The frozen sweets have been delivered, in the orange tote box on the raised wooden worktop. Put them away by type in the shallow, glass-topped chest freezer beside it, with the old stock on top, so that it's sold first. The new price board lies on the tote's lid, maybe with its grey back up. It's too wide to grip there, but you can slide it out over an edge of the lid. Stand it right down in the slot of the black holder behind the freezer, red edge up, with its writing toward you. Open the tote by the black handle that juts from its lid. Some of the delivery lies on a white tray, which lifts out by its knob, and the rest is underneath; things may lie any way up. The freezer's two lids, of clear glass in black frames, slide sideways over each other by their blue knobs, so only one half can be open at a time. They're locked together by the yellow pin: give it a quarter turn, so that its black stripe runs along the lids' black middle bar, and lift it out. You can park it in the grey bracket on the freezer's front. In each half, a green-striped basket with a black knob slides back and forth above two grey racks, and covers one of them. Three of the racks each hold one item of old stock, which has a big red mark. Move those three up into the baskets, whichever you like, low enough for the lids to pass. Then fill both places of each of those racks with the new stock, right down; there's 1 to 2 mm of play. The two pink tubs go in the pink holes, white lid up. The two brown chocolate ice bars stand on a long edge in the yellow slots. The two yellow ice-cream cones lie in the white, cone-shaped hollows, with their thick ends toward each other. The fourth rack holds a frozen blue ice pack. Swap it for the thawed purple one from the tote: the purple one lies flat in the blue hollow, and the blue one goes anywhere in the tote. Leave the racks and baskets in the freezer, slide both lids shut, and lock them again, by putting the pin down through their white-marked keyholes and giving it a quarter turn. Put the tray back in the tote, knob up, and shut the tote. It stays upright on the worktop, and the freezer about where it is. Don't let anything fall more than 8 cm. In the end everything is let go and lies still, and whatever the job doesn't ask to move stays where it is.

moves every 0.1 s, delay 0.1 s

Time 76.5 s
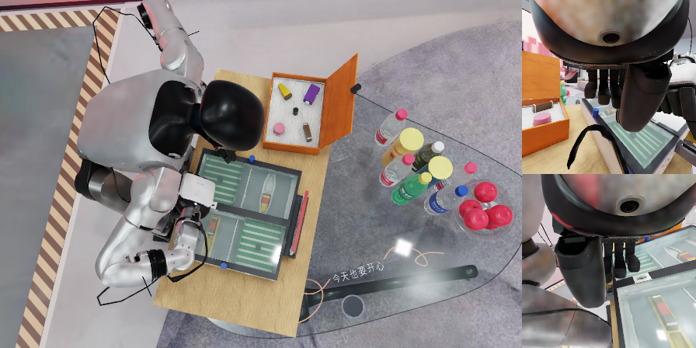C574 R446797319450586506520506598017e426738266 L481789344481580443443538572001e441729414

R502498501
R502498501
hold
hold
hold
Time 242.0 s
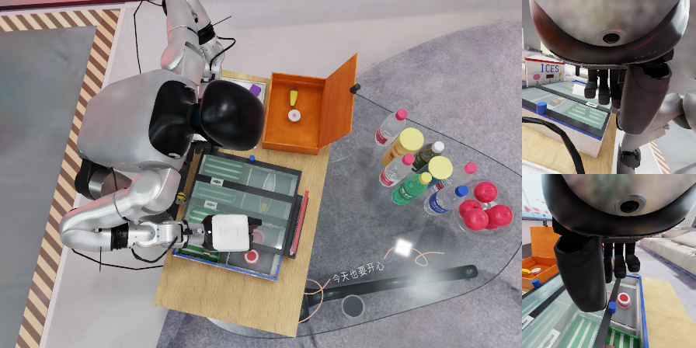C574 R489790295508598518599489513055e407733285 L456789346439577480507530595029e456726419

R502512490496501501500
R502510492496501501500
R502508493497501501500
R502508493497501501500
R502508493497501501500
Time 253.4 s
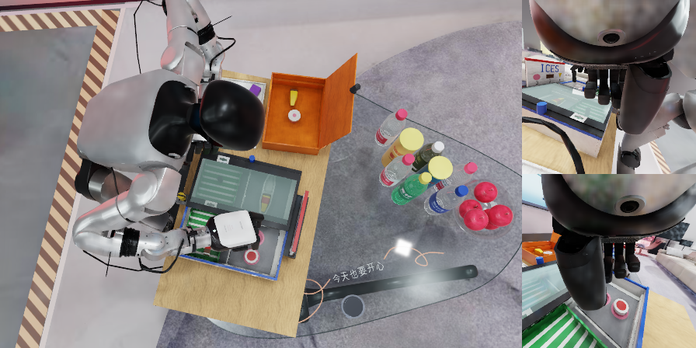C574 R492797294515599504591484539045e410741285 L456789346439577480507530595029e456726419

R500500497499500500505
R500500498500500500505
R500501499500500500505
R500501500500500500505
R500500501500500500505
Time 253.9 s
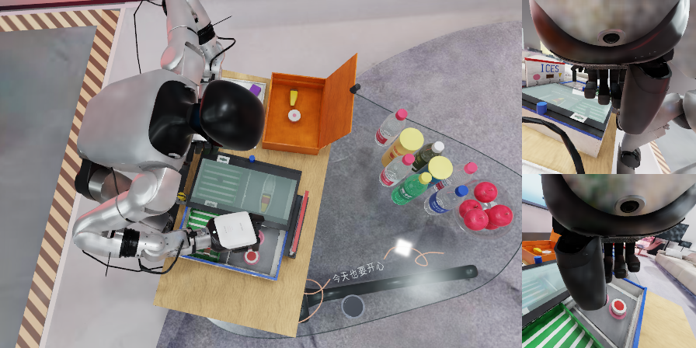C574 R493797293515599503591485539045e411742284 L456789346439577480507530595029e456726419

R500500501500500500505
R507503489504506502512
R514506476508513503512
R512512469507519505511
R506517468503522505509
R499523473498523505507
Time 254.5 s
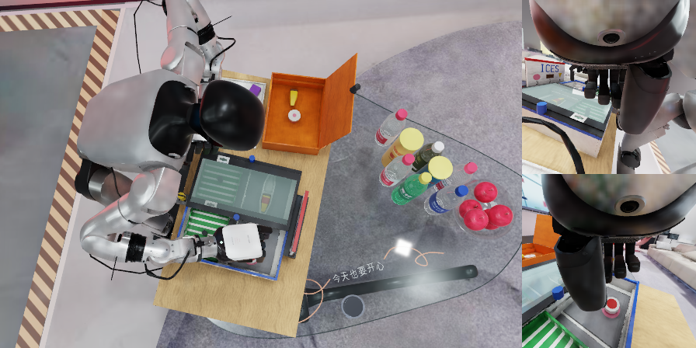C574 R497800285512599508597486521054e413746284 L456789346439577480507530595029e456726419

R495527478494521505506
R495519487494513504505
R497509493496505503505
R499509497498501501505
R500514498499500500505
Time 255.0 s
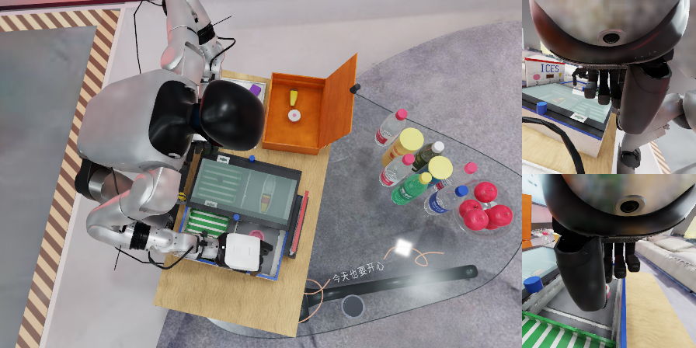C574 R495808280509600503600491502055e414751291 L456789346439577480507530595029e456726419

R500519498499500500505
R500520499499499500505
R500514500499499500505
R499507501499499501505
R499503501499500501460
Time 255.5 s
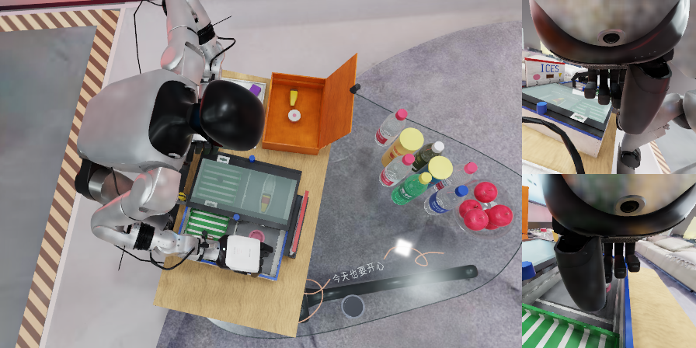C574 R496813280510599502599490502055e415753291 L456789346439577480507530595029e456726419

R498503500500500502460
R499503501500500501465
R498503501500500501470
R498503500500500501470
R498503500500500501470
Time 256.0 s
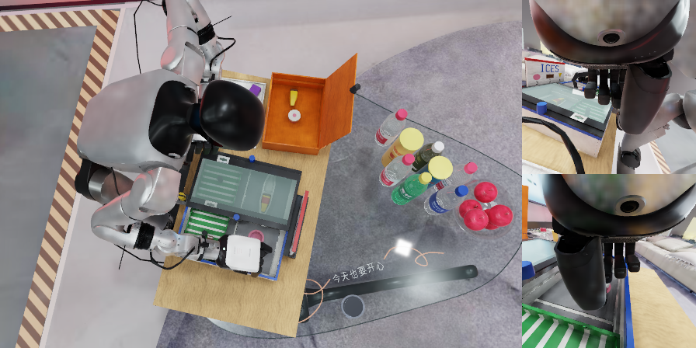C574 R496813280510599502599490502036e415753291 L456789346439577480507530595029e456726419

R500490503497498501490
R502478506495496501490
R509472511490491498490
R514474515486488496490
R514477518483486495490
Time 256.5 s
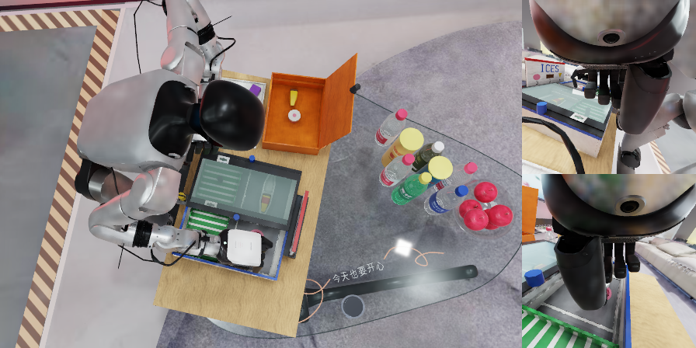C574 R497807283510599493599491511036e414751292 L456789346439577480507530595029e456726419

R512477521482486495490
R498476522487490496490
R484476523493494497490e480477511
R480477522497497497490e478471512
R479478519503501496490
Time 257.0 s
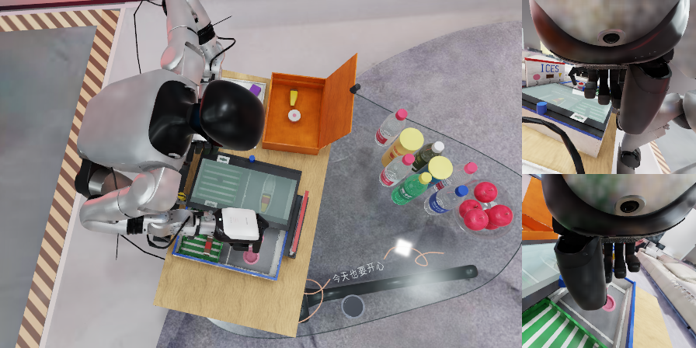C574 R492801291512597478596494526036e409745297 L456789346439577480507530595029e456726419

R475481517507505497490
R470484515509507498490
R485486511506505497490
R485487511507505496490
R478487512508506497490
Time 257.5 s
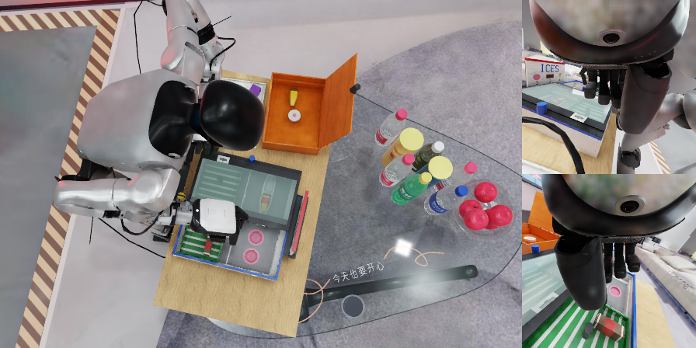C574 R480796296511598485598492517036e402728303 L456789346439577480507530595029e456726419

R466489514510508499490
R481491511508506498490e500470502
R481494511508506498490e502475499
R475496512510507499490
R471499511509508501490
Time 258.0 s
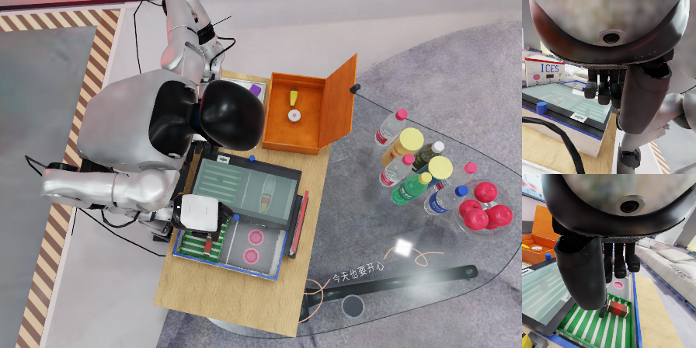C574 R467794300509600496599491508036e401716305 L456789346439577480507530595029e456726419

R486505507506505500490
R497511505503503499490
R500516503
R499518503
R498518503
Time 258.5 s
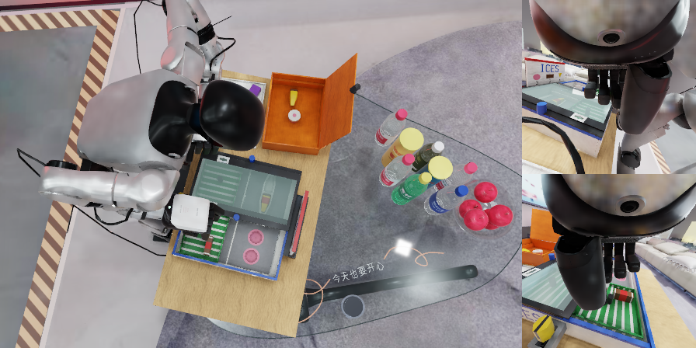C574 R465798302511599500599489503036e401716305 L456789346439577480507530595029e456726419

R498516502
R497513502e500511494
R497510502e500508493
R497509502
R498509504
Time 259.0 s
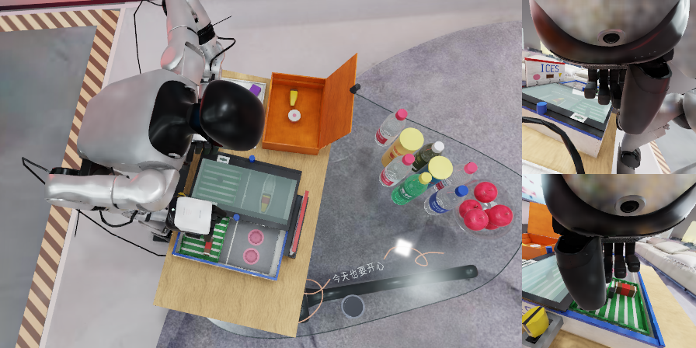C574 R466804301510599500599490503036e401723304 L456789346439577480507530595029e456726419

R499509504
R499508504
R498505503
R497502503
R497501503
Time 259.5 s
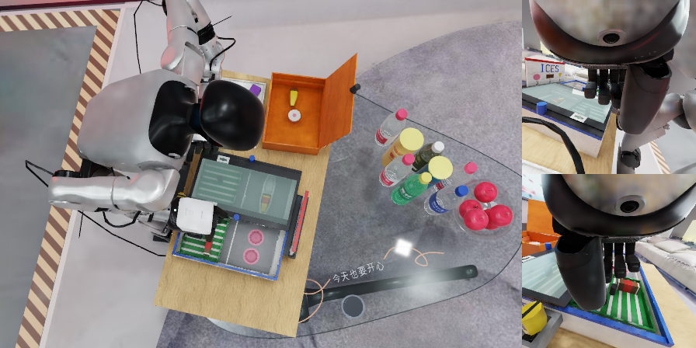C574 R466806302510599500599490503036e401726304 L456789346439577480507530595029e456726419

R497501503
R497501503
R497501504
R497501503
R497501502
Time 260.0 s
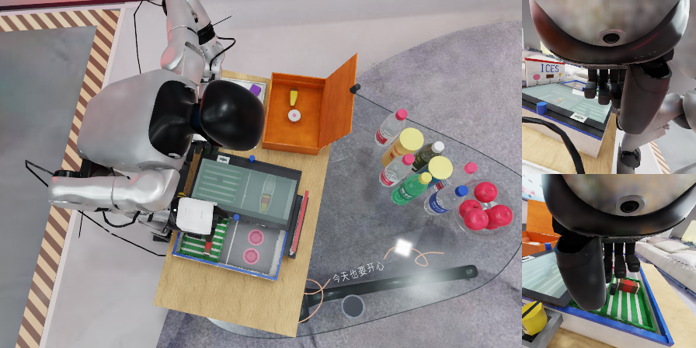C574 R466806302510599500599490502036e401726304 L456789346439577480507530595029e456726419

R498501502
R498501502
R498500502
R499500501
R499500501
hold
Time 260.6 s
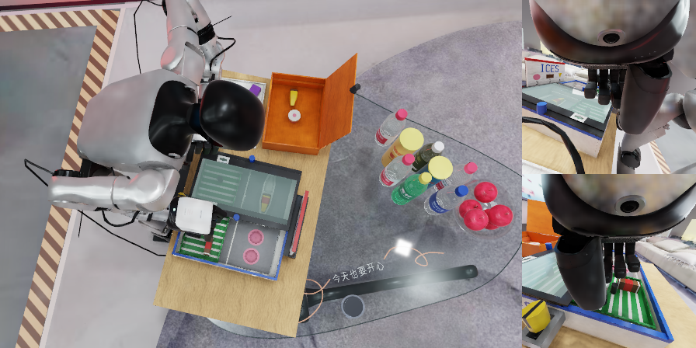C574 R465806302510600501599490502036e401725304 L456789346439577480507530595029e457726419

hold
R500500500500500501527 L514501506502496498509
R500500500500500501527 L528501511504493496509
R500500500500500500518 L540501514505490494505
R504497498499500498507 L535501510504491494505
R504490498499500498506 L535501511504491494514
R502484498499500499505 L539501513505490494514
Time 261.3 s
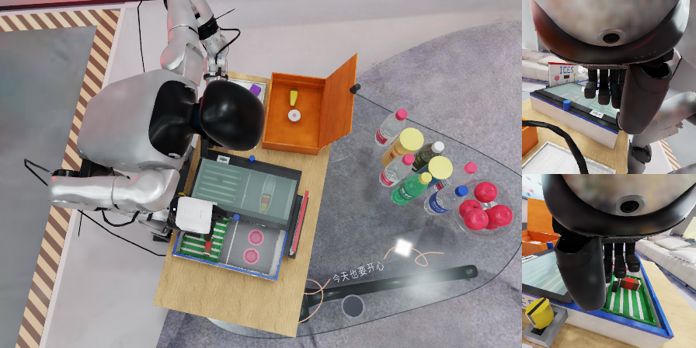C574 R465806303508600501600492502049e401724304 L466790351445581479498524597035e458722419

R503478499499500499505e499482492 L544502516506489493509
R504483499499499498505e500487491 L535501512505491494505
R509485493499500496505 L536502513505491494513
R512485487498501495505 L539502515506490493513
R514483483498502494505 L545502518507489493508
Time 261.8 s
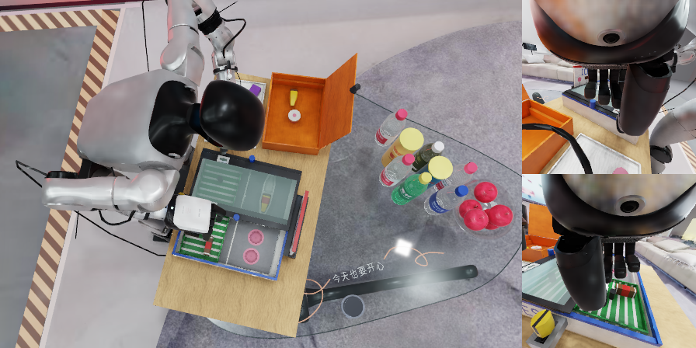C574 R466799301510599500599490502049e401720301 L480790357454586478486517598047e459719420

R511486485498501495505 L536501515505491494505
R515491478497502493505 L537501516505491494510
R520494471495503491505 L540501519505489493510
R523495466494504489505 L545501522506487493507
R515497472495503492505 L537500517505490494505
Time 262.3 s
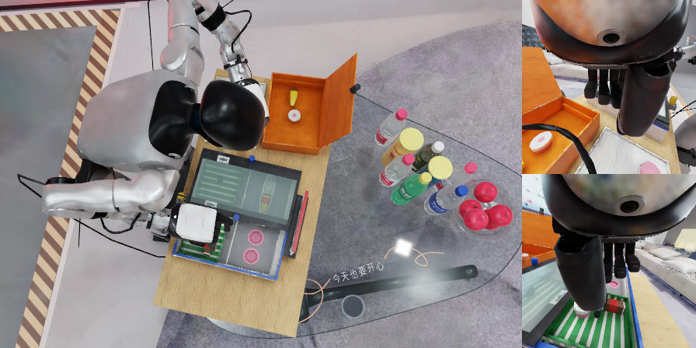C574 R473795292521598496598479500049e401721298 L494792364462590479472511595053e460719420

R515497471495504492505 L538500518504490494506
R517496467495505491505 L541499521504488493506
R519496463494506490505 L544499524504487493505
R514497469495505492505 L538498520504489494500
R508497480496503495505 L534498518503490494505
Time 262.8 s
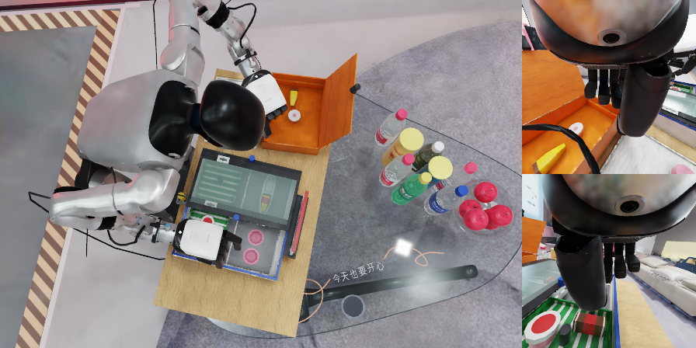C574 R480795281532594489594467494049e402728295 L507792371470593478458508590054e461719420

R504497489497501498505 L531498517503491495505
R503497493497500499505 L529498515503492495500
R503497494498500499505 L525498515503493496500
R503497495498500499505 L522497512502494496500
R503497495498500499505 L520497511502495496500
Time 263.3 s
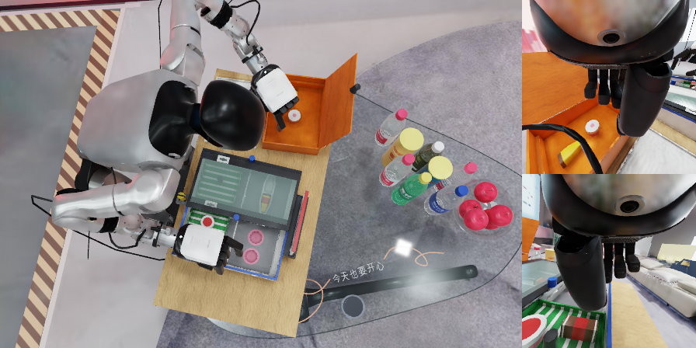C574 R480795279533594488594466493049e403729294 L514793375474594477450507586054e462721419

R502498496498500499505 L520496510502496496500
R502498497499500499505 L519496509502496496500
R501499499499500499505 L519496509502496496500
R500499500500500500505 L518496509502496496500
R500499500500500500505 L517495508502497496500
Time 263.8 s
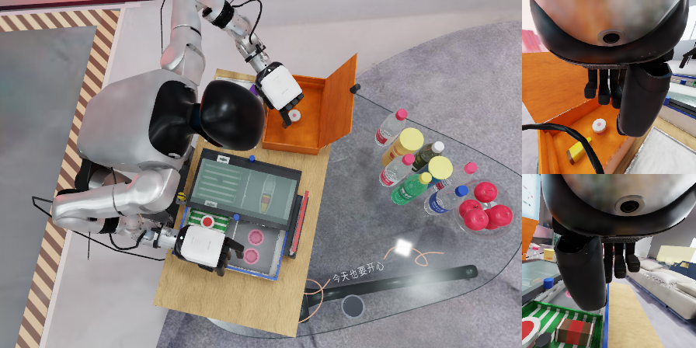C574 R481794278534593487593465493049e403729294 L517794377476594477446507584054e463721419

R500500501500500500505 L514495506501498496500
R500500500500500500505 L513495505501499496500
R500500500500500500505 L512495505501499496500
R500500501500500500505 L512494504501499496500
R500500501500500500505 L512494503501499496500
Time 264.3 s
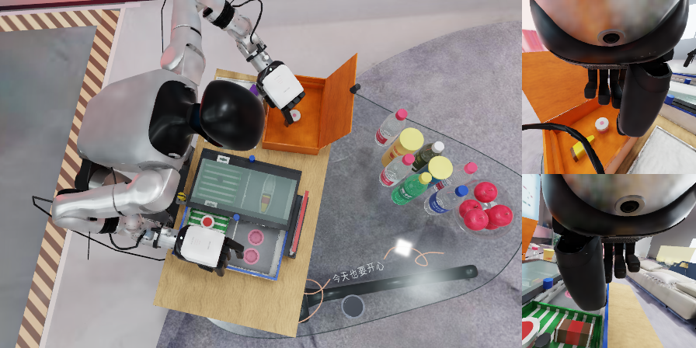C574 R481794278534593487593465494049e403729294 L518794378477594477445507583054e463721419

R500500500500500500505 L510494503501500496500
R500500500500500500505 L507496502
R500500500500500500505 L504498502
R500500500500500500505
R500500500500500500505
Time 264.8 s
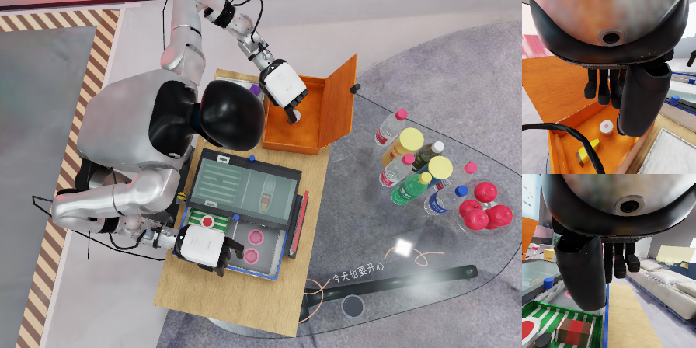C574 R481794278534593487594465494049e403729294 L520793379480595478445507583054e463722419

R500500500500500500505
R500500500500500500505
R500500500500500500505
R500500500500500500505 L512506506501495499500
R500500500500500500505 L524513513501491498500
R500500500500500500505 L522518517502490499500
R500500500500500500505 L509531514502493502500
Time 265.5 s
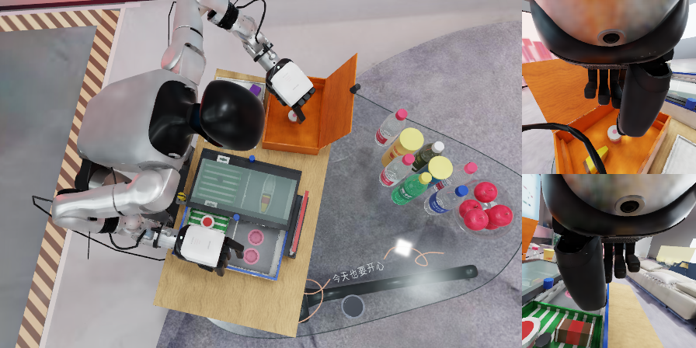C574 R481794278534593487594465494049e403729294 L529794381486596476440511579054e465726418

R500500500500500500505 L500541509502496503500
R500500500500500500505 L495543507502498504500
R500500500500500500505 L492528505502500503500
R500500500500500500505 L491515504502501503500
R500500500500500500505 L494512501
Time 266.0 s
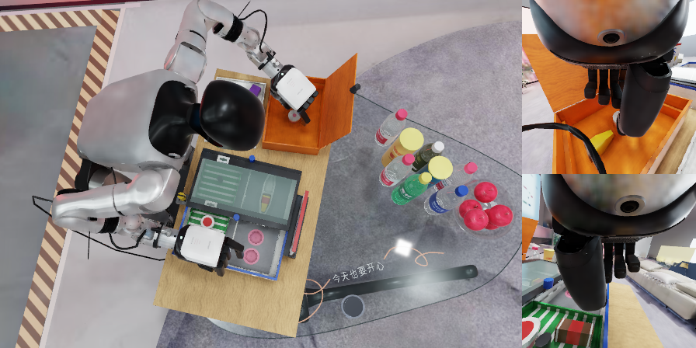C574 R481794278534593487594465494049e403729294 L529806383485596477437509577054e468735416

R500500500500500500505 L497517500
R500500500500500500505 L496522500
R500500500500500500505 L495523502
R500500500500500500505 L495516502
R500500500500500500505 L494510502
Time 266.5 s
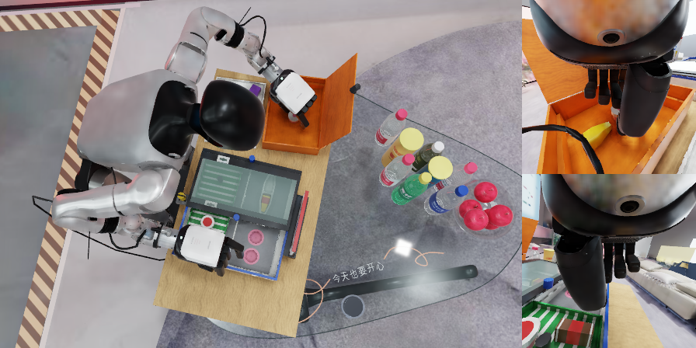C574 R481794278534593487594465494049e403729294 L530812383486596476437509577055e469739414

R500500500500500500505 L495504500501501501460
R500500500500500500505 L496502499501501501460
R500500500500500500505 L496502498501501501465
R500500500500500500505 L496502498501501501473
R500500500500500500505 L498502500501500500473
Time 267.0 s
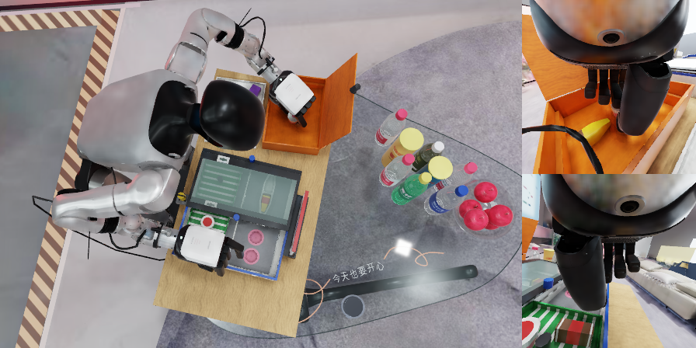C574 R481794278534593487594465494049e403729294 L529813383485596477437509577032e469739414

R500500500500500500505 L498502501500500500473
R500500500500500500505 L498487496500502501490
R500500500500500500505 L497473491499503501490
R500500500500500500505 L497461470496507500490
R500500500500500500505 L503454452492510497490
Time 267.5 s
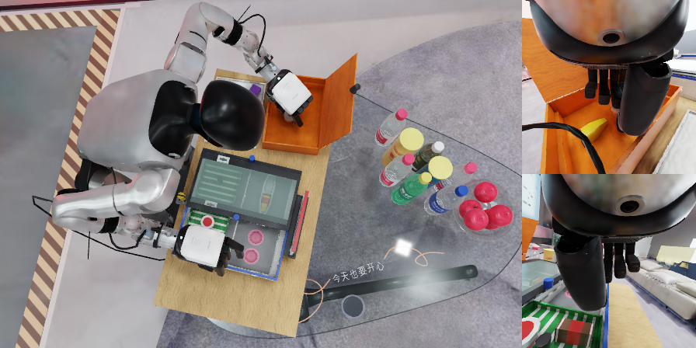C574 R481794278534593487594465494049e403729294 L526808381481596479440506580032e468735415

R500500500500500500505 L502454443491512497490
L499456444492513498490
L497464449494511498490
L495471455496509498490
L495474458496508498490
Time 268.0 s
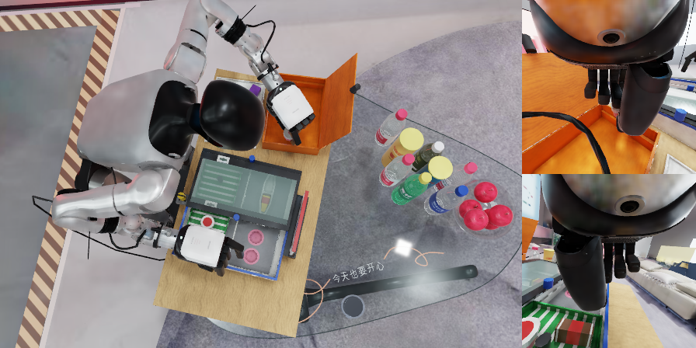C574 R481794278534593487594465494049e403729294 L524792359478594474456514588032e470731417

L498481472497505498490
L494488471499505499490
L488493467501505499490
L485491459501506498490
L489494471501504498490
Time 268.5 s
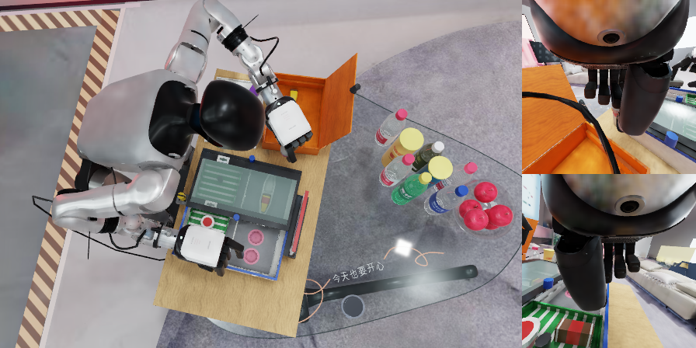C574 R481794278534593487594465494050e403729294 L520787344477594475463515592032e472735415

L487498472503504499490
L484501469504504499490
L481500461504505498490
L485500473504504498490
L488503477504504497490
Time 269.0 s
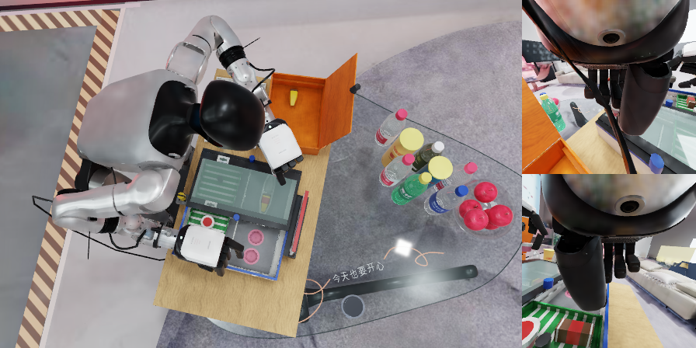C574 R481794278534593487594465494050e403729294 L514788331476595481468510594032e474744409

L488506479503504497490
L489505479502504497490
L494504487501502498490
L498504494
L500506496
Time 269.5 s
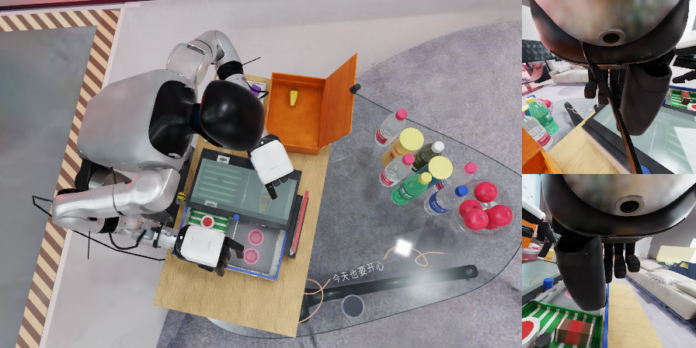C574 R481794278534593487594465494050e403729294 L510792326476596487471506595032e475750404

L500506495498501498490
L500504494498502498490
L499503494498502498490
L499502493498502498490
L499502493497501498490
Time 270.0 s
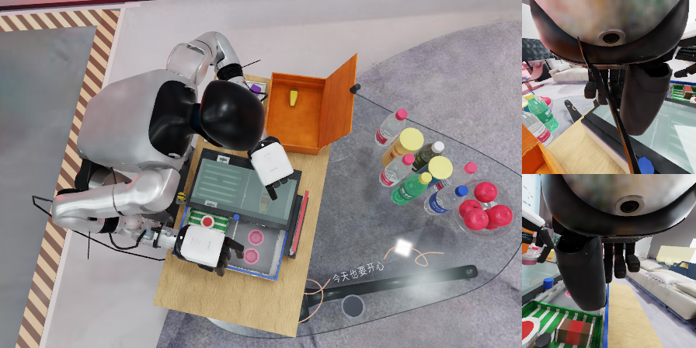C574 R481794278534593487594465494050e403729294 L510796326477596487471506596032e474751404

L498503493
L499503493
L499501493498502499490
L498500495
L497500497
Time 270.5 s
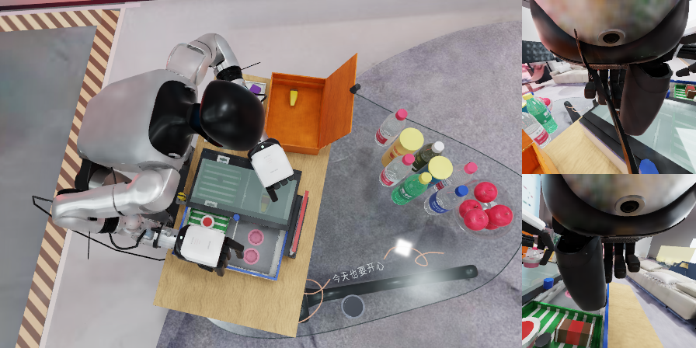C574 R481794278534593487593465494050e403729294 L511798325478596485471508595032e474751403

L497500497
L497500497
L497499498
L497499498
L497499498
L497500499
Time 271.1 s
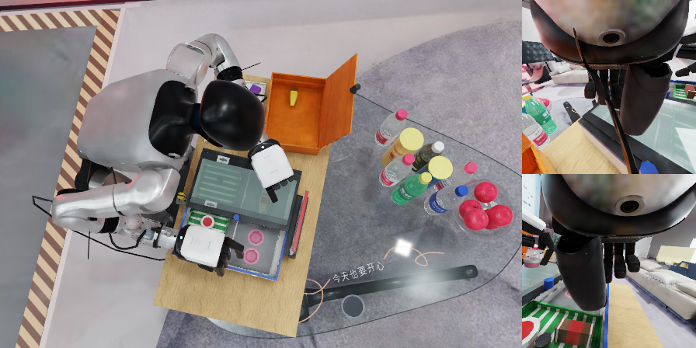C574 R481794278534593487593465494050e403729294 L511798325478596485471508596032e474751403

L498500499
hold
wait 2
L499499500500500500530
L500499500500500500530
L500499500500500499520
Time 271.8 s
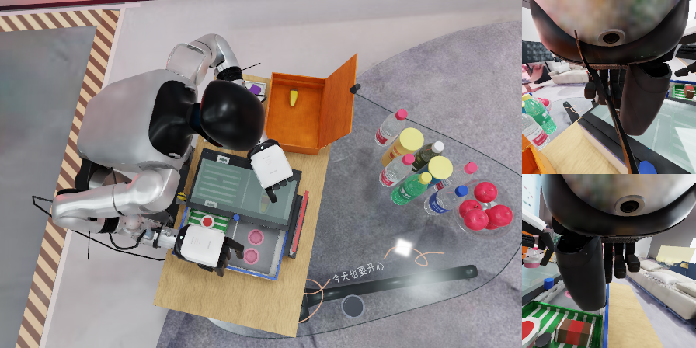C574 R481794278534593487593465494050e403729294 L510798325478596486472508596046e474751403

L501499499500500499507
L501500499500500499505
L501500500499499500505
L501499500499499500505
L501487500500500500505
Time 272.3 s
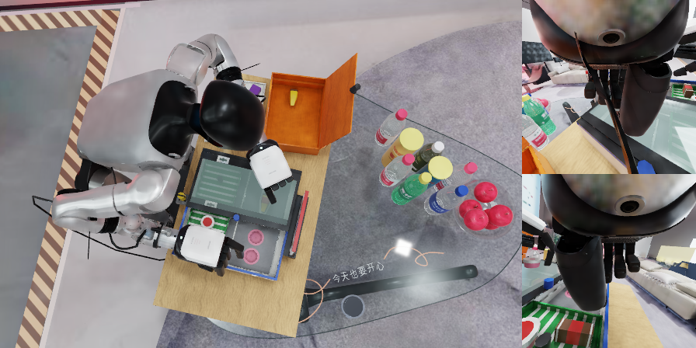C574 R481794278534593487593465494050e403729294 L510798325478596485472508596048e474751403

L501475500
L494471500500507499500
L488473501499513498500
L481484503500519498500
L478489500499521499500
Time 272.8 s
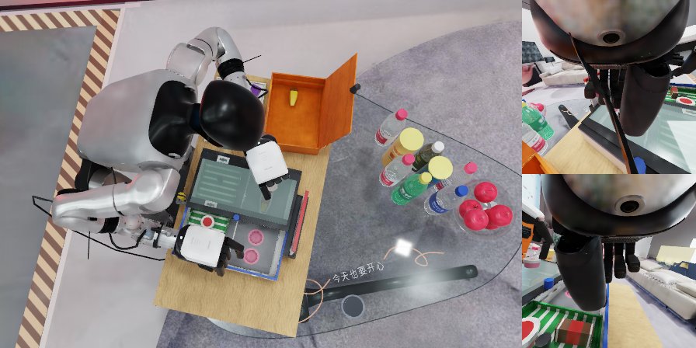C574 R481794278534593487593465494050e403730293 L505791327476597493485504599048e477747406

R515500504503492500500 L476492500499522499500
R529500507506484499500 L477493501500522499500
R524500505505488499500 L486495501499514499500
R524500503506489500500 L486496501499514500500
R529501504507486501500 L481498502500517500500
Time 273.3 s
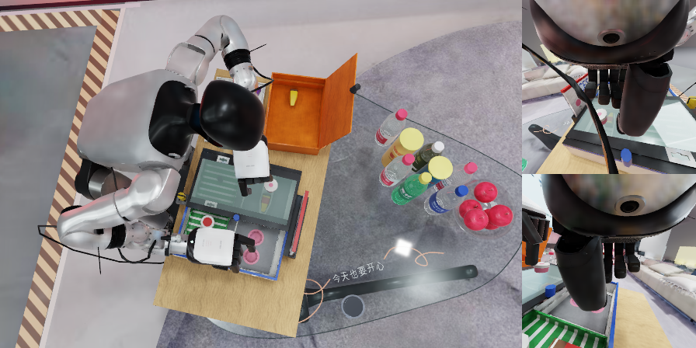C574 R489794281536593497593464508050e408732283 L495789328477597500514503599048e481740409

R537501508508481501500 L477498504501521500500
R537501508509481501500 L474498504501521501500
R524500503506489501500 L482499503500513501500
R522499508507492502496 L484499503500512501500
R524498516508492503500 L484499503500513501500
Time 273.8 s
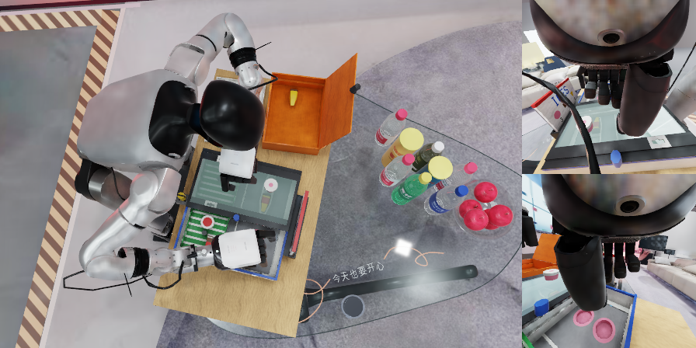C574 R502795286533593517589464528050e420736270 L486789329479597508540501592048e484738408

R527497520507489503500 L484499504501514501500
R516499525507494506500 L483499504501513501500
R510498531506499508500 L484498503500512501500
R508495537506501508500 L483498502500513501500
R508493528504501505500 L487498501499510501500
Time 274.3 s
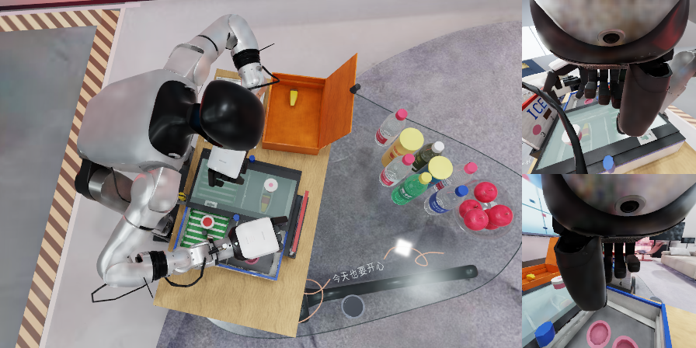C574 R509794300522593528589469533050e427741267 L479789331483598514559499581048e486738407

R504495529504502506500 L486498501499510502500
R502495533503503507500 L486499503500510502500
R503493540503504508500 L484498502500512502500
R502494529502503506500 L487499501500509502500
R501496527501502505500 L487499502500509502500
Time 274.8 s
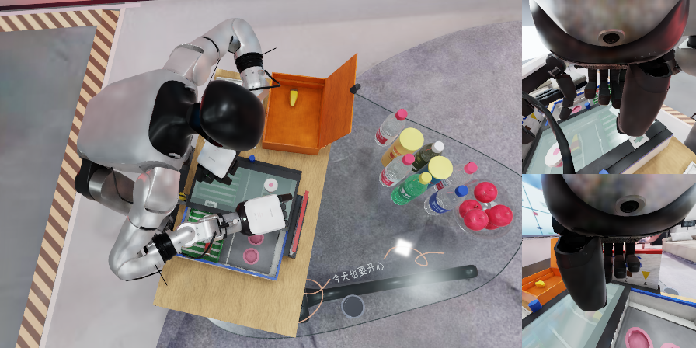C574 R510793315512593534594478527050e430750272 L472789332486598516572499570048e489739405

R499498527501502506500 L487499503501509502500
R502495528501502504500 L488499502501509501500
R500496523500501504500 L488499502501507502500
R501496518500501503500 L488498501500506503500
R502496512e505513517 L491497500500504503500
